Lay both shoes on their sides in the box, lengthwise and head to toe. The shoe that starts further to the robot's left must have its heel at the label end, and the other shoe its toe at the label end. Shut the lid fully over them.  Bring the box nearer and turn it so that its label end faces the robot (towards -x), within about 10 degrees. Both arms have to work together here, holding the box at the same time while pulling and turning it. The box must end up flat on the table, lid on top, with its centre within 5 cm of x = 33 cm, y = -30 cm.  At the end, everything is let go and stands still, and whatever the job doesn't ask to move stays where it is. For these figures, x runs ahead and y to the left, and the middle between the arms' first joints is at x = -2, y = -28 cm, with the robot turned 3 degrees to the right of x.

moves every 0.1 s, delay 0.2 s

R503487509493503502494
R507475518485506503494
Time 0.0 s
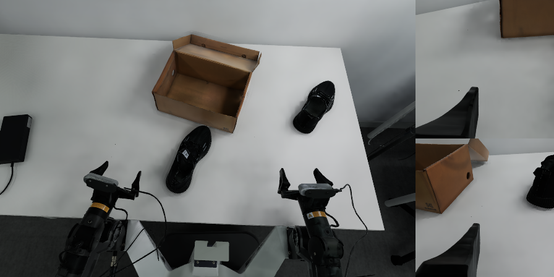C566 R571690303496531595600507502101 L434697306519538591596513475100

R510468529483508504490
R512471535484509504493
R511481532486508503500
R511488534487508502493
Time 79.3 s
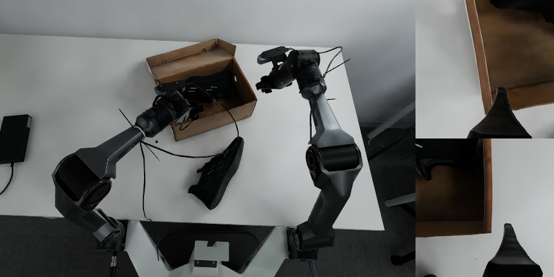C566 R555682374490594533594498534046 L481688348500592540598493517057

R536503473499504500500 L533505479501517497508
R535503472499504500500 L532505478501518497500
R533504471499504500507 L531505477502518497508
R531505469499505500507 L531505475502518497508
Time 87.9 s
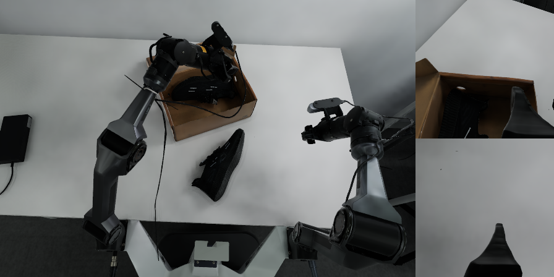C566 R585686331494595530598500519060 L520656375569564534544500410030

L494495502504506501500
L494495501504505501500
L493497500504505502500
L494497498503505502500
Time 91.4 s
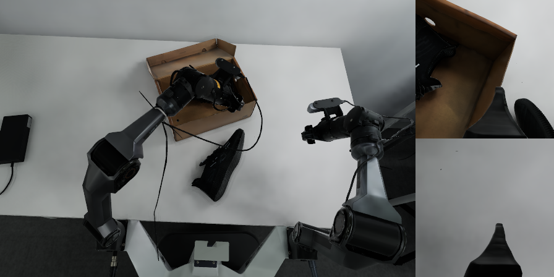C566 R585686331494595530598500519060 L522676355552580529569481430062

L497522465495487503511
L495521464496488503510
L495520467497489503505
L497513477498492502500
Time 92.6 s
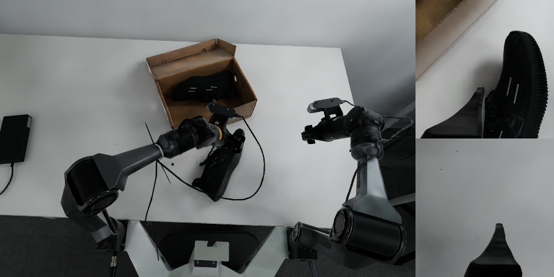C566 R585686331494595530598500519060 L517691329537587532587479455090

L499504493
L499503493500498501500
L500502495
L500501498
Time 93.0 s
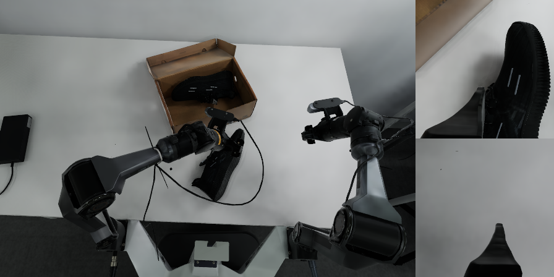C566 R585686331494595530598500519060 L516693327536587532588480457090

hold
hold
hold
L507512504
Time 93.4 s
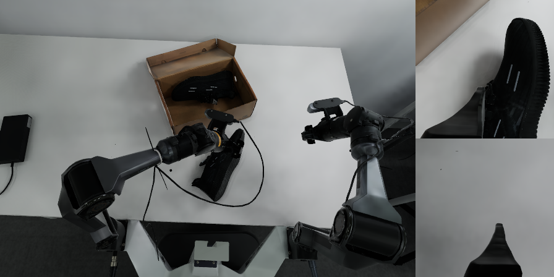C566 R585686331494595530598500519060 L516693326536587532588479458090

L514524509502501501500
L515525509
L516529510
L515528510
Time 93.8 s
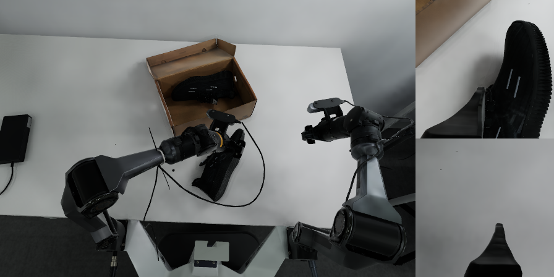C566 R585686331494595530598500519060 L517694327536587534588480457090

L512522509
L511518510
L510516510
L510515510
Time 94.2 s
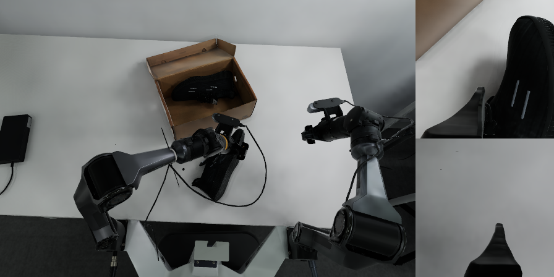C566 R585686331494595530598500519060 L521704329535587533588481457090

L506511509
L505510508
L505509508
L505510508
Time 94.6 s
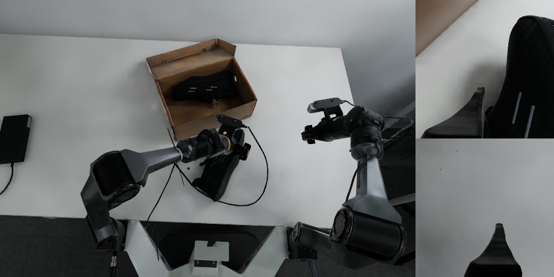C566 R585686331494595530598500519060 L524708330536587533588481456090

L505510508
L504510508
L504510508
L503508507500500500460
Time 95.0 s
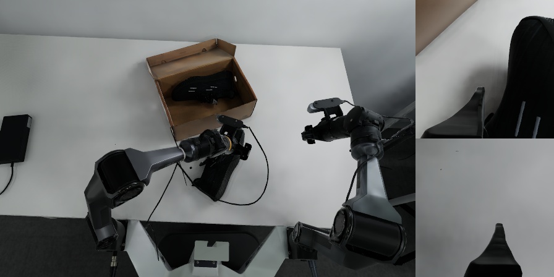C566 R585686331494595530598500519060 L525710331536587533588481456090

L503505506500500500460
L502503505500500500460
L504503502500500500472
L504503502500500500472
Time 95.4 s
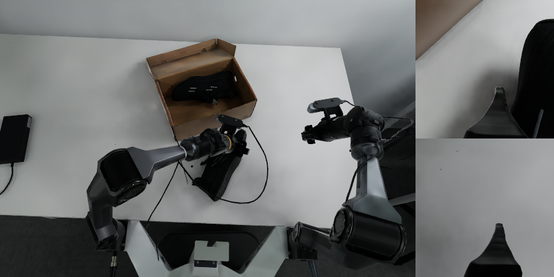C566 R585686331494595530598500519060 L525712333535587534588481457058

L504503502500500500472
L504503502
L503503501
L502503500
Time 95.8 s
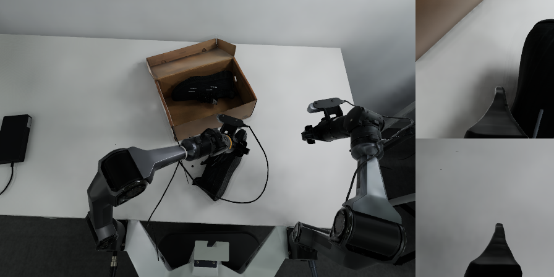C566 R585686331494595530598500519060 L525712333535587534588481456058

L501502500
L501502500
L501502500
L501502500
L501502500
L501502500
hold
L501502500
L501502500
hold
L501497500
L501493499
L500485500
L499477499
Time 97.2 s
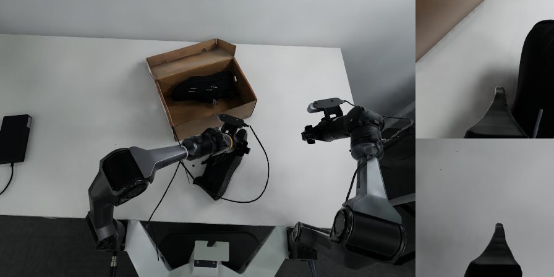C566 R585686331494595530598500519060 L526712334535587534588481456058

L499469498
L498461498
L498465498
L497471498
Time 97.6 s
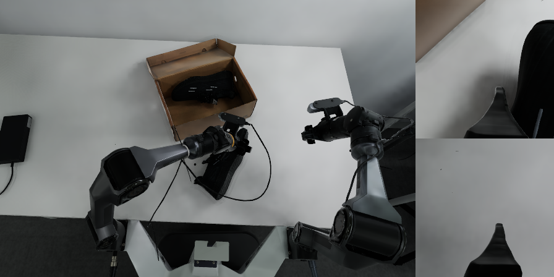C566 R585686331494595530598500519060 L527710334534588533589482458058

L497477498
L497479498
L497479498
L497479498
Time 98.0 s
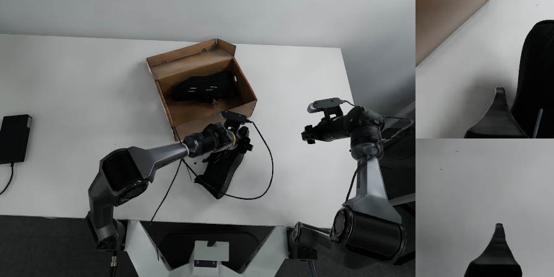C566 R585686331494595530598500519060 L527707334534588533589482458058

L498483499
L499489500
L499496500
hold
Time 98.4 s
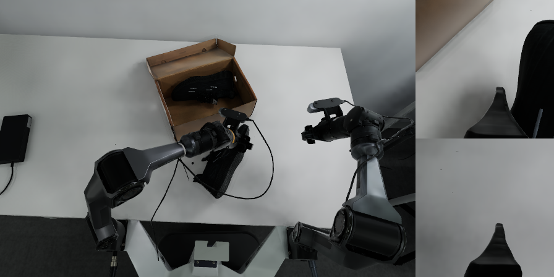C566 R585686331494595530598500519060 L526703333535588533588481457058

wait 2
L500483510502502499490
L501465520504504499490
L500451526505506498490
L497446528506506498490
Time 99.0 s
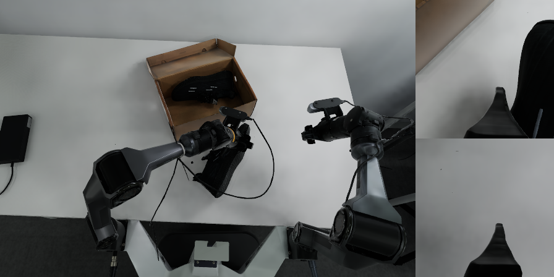C566 R585686331494595530598500519060 L526701333535587533588481456058

L493447525506507498490
L491447522505508498490
L490447519506510498490
L489446518507512498490
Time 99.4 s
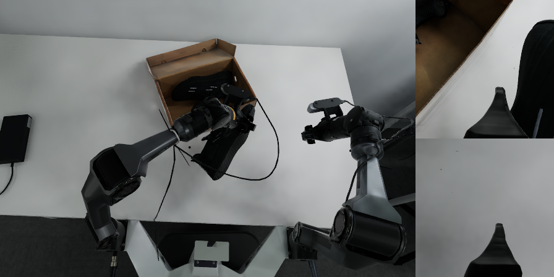C566 R585686331494595530598500519060 L527682343541584536583481447058

L488453523508515498490
L488460529509518498490
L489479536509519498490
L490496542509519498490
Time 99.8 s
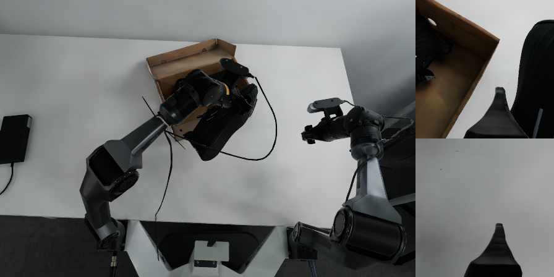C566 R585686331494595530598500519060 L525665349549579536575483436058

L493507533506514499490
L493509531506513498490
L492507530506511497490
L493504530507511496490
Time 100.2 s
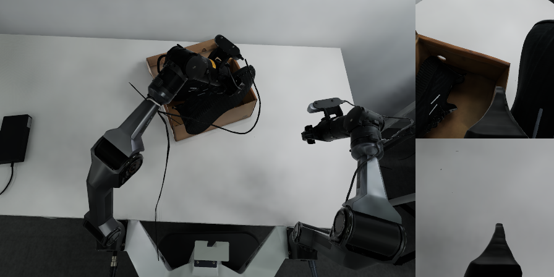C566 R585686331494595530598500519060 L521657361559573533560488421058

L495504522505507497490
L494504519505506498490
L494504517504505498490
L494503516504505498490
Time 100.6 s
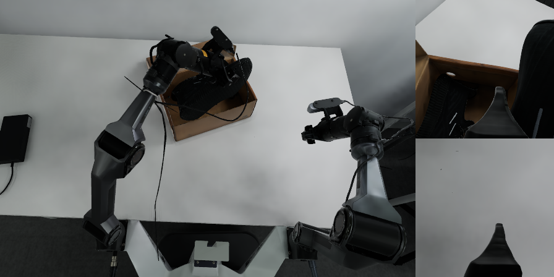C566 R585686331494595530598500519060 L519658370566568531549492413058

L494504514503504498490
L494505513503503498490
L495505512502502498490
L496504512502502498490
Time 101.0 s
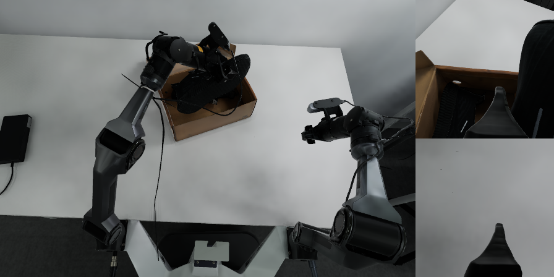C566 R585686331494595530598500519060 L518658374569566530544496410058

L496504513502502498490
L497504512
L497505508
L498505506
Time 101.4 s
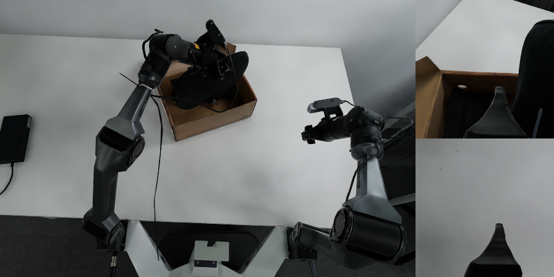C566 R585686331494595530598500519060 L516657377571563530540498408058

L499505504
L500505504
L500506504
L499506504
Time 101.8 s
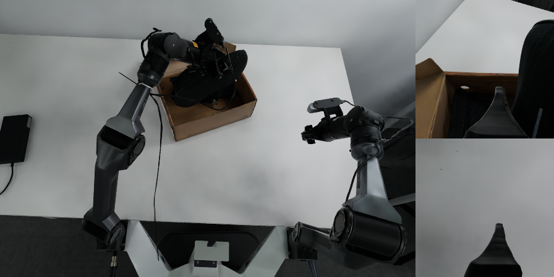C566 R585686331494595530598500519060 L516657378572563530540499408058

L499505504
L500503503
L500503502
hold
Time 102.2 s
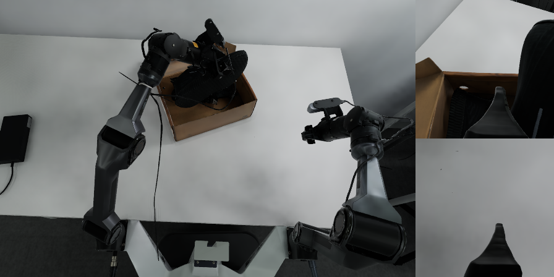C566 R585686331494595530598500519060 L516658378572563529539498408058

hold
hold
hold
hold
hold
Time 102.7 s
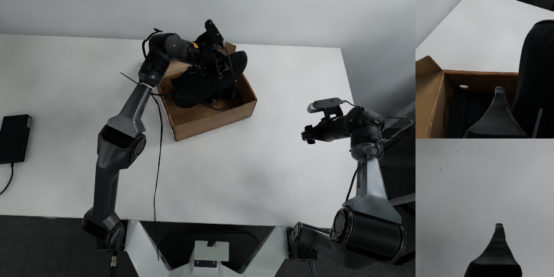C566 R585686331494595530598500519060 L516659378572563529540497408058

L500498500
L499498500
L500498500
L500498500
L500513499498500502490
L500528499494500504490
L500530500494500504490
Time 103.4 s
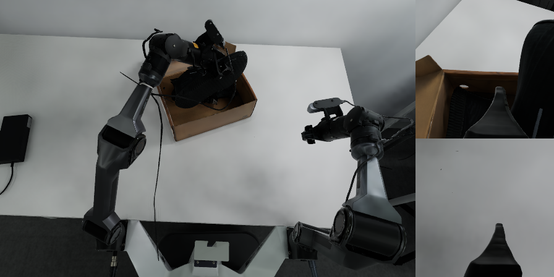C566 R585686331494595530598500519060 L516659379572563529540497408058

L499536499492500505490
L499543499491499507490
L499541499492499507490
L499545497491500507490
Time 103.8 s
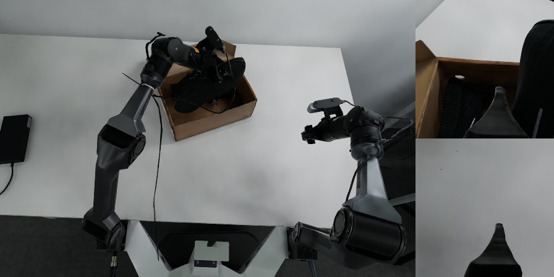C566 R585686331494595530598500519060 L515667378569567526541493409058

L499548494490500507490
L500539494492500506490
L501541494492500507490
L500542494493501507490
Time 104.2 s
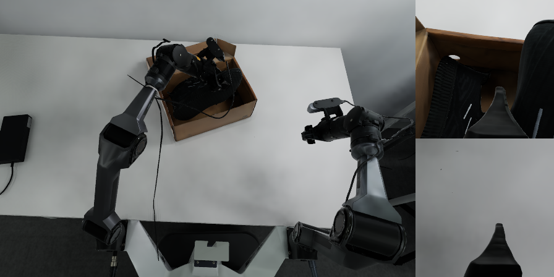C566 R585686331494595530598500519060 L514679377565574520542488410058

L500534494494501505490
L500534494494501505490
L501532495495501504490
L501529495496501504490
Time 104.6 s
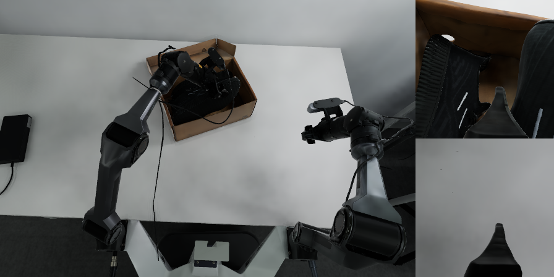C566 R585686331494595530598500519060 L514688376561578516543484411058

L501528495497501503490
L502525495497501503490
L502522496498501502490
L503516496498502502490
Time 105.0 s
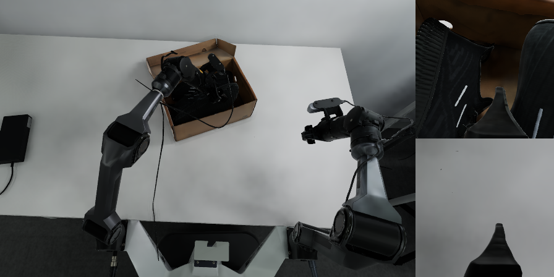C566 R585686331494595530598500519060 L513695375559579514544483412058

L503516496498502502490
L503516495498502501490
L502517495
L502518495498501501490
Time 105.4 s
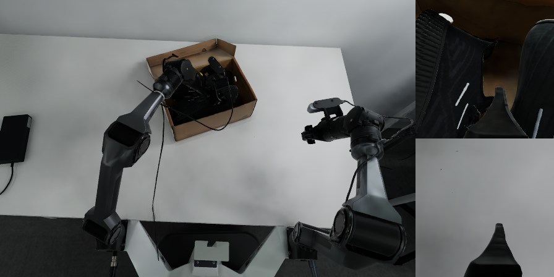C566 R585686331494595530598500519060 L513698375559580514544484412058

L502515495498501501490
L502511495498501501525
L503508495498502501525
L503507495498502501517
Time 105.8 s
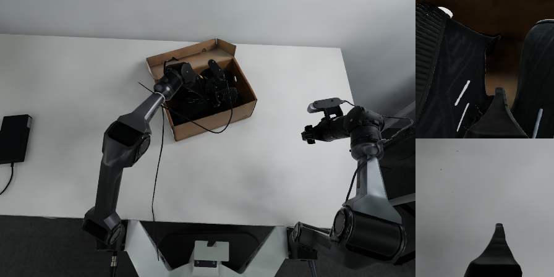C566 R585686331494595530598500519060 L513701375559580514544484412061

L502508494498502502500
L501509494498502502500
L501508495498502502500
L500508496498501502500
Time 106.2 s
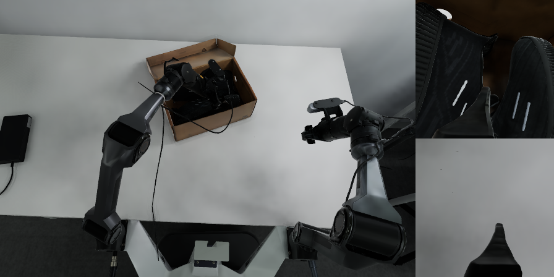C566 R585686331494595530598500519060 L514701375559579515544483412081

L499507496498501502500
L499507497
L499506498
L499505499
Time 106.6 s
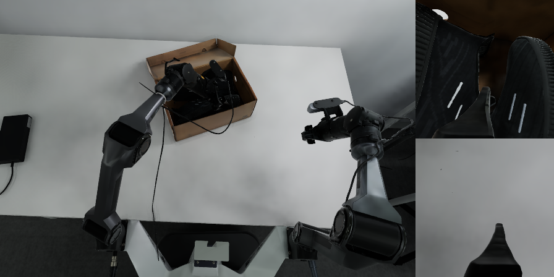C566 R585686331494595530598500519060 L514701374559580514543483411081

L499503500
hold
hold
hold
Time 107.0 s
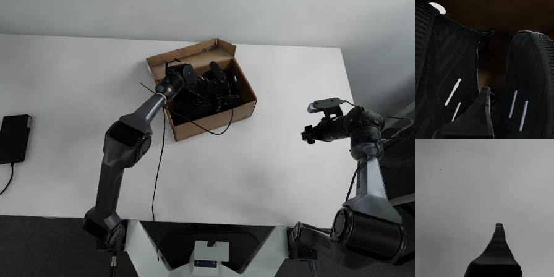C566 R585686331494595530598500519060 L514703374558580512543483411081

L496488500
L493477499
L490464499501500499500
L487453499503499497500
L485443499507499495500
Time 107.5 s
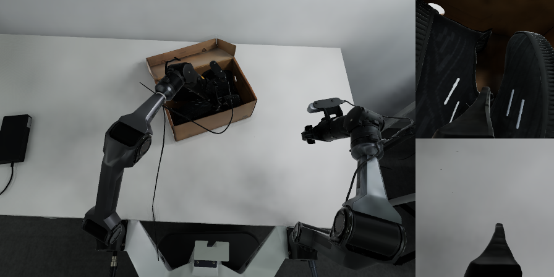C566 R585686331494595530598500519060 L514701373558581511542482411081

L484438500510498493500
L478445496507494495500
L472455492503489498500
L467474490497484501500
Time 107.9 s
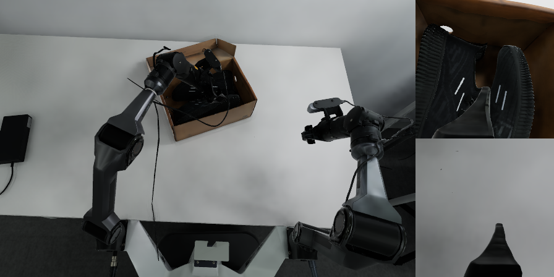C566 R585686331494595530598500519060 L509684373561578516542486411081

L465488491494480504500
L463496491493478505500
L463498491493477505500
L462497491495476505500
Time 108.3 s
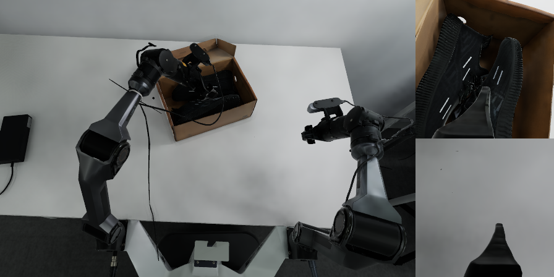C566 R585686331494595530598500519060 L500677369555580522556484419081

L461496490496475505500
L463496491497477504500
L467496492498479503500
L472495494500483502500
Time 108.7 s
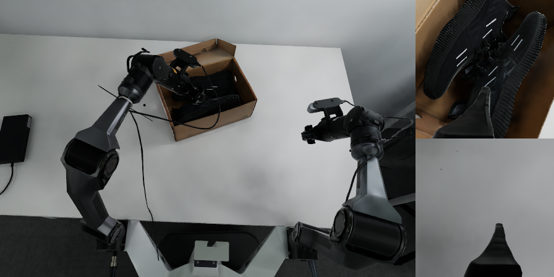C566 R585686331494595530598500519060 L488677365542586528576483437081

L481495498501489501500
L484495499502491501500
L486495498502491501500
L486495497502491500500
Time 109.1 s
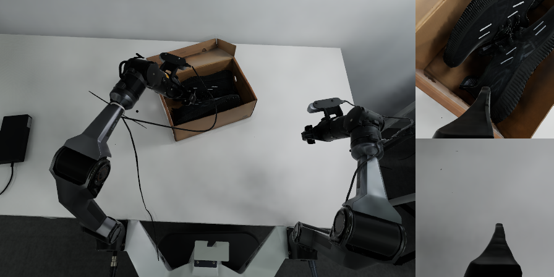C566 R585686331494595530598500519060 L481677362534589531585485450081

L487495498502492500500
L488495499502493500500
L488495500502493500500
L488495500502493500500
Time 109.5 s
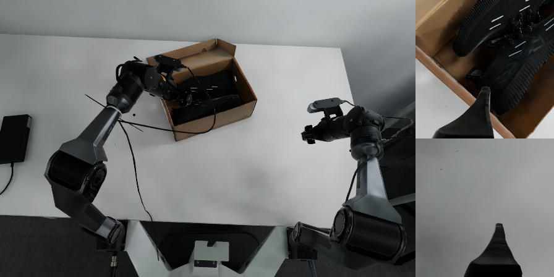C566 R585686331494595530598500519060 L477677360530590533589486457081

L489495500502494500500
L492495501503496500500
L494495502503497500500
L496495502503498500500
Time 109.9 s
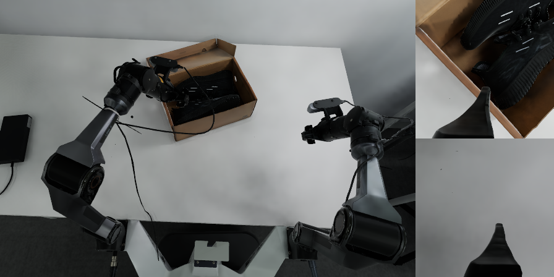C566 R585686331494595530598500519060 L474677359527590534592487462081

L497495502503499499500
L497495502503499499500
L498495503503499499500
L498495503
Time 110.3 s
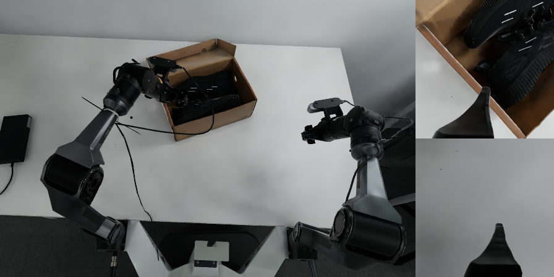C566 R585686331494595530598500519060 L473677359526590535592487464081

L499497502
hold
hold
hold
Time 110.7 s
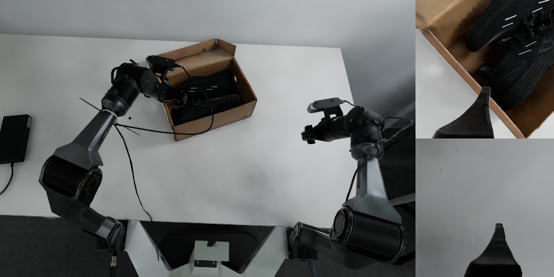C566 R585686331494595530598500519060 L473676360526589537592487464081

hold
L491501512504499503500
L481501524509497505500
L476502532512497507500
L473503535513497509500
L472504536513498510500
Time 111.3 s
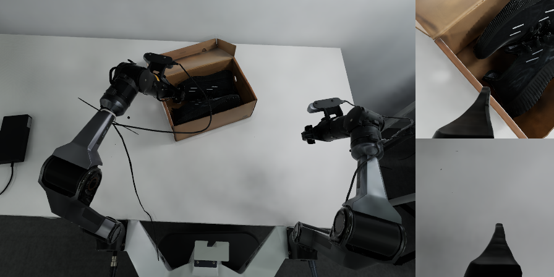C566 R585686331494595530598500519060 L471675363525588541593490465081

L474506533512498509500
L473505533512499510500
L472504534513500511500
L475503530512500510500
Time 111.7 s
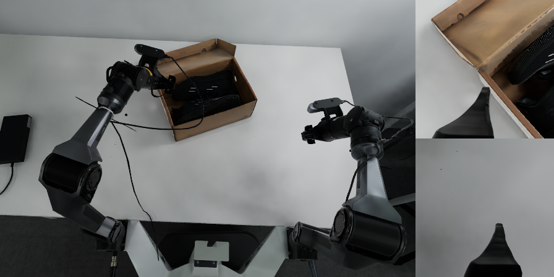C566 R585686331494595530598500519060 L461674376515580558595504469081

L474502530512501511500
L473500531513502512500
L477501526511502510500
L476500527512503511500
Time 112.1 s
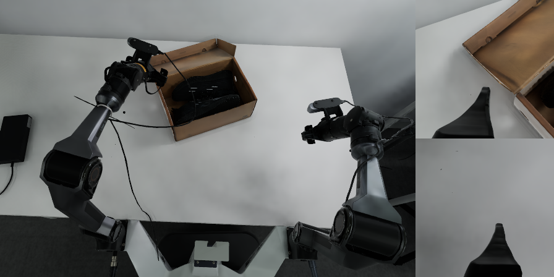C566 R585686331494595530598500519060 L453673386507571570594519471081

L474499529513503513500
L481500523510503510500
L482499522510504511500
L480498524512506513500
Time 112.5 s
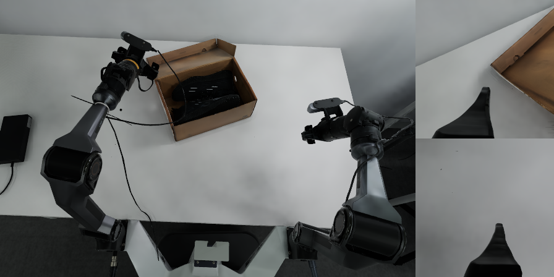C566 R585686331494595530598500519060 L444671395502560580590534472081

L479497526514508515500
L479497526515509516500
L483498522514511516500
L487499520513512516500
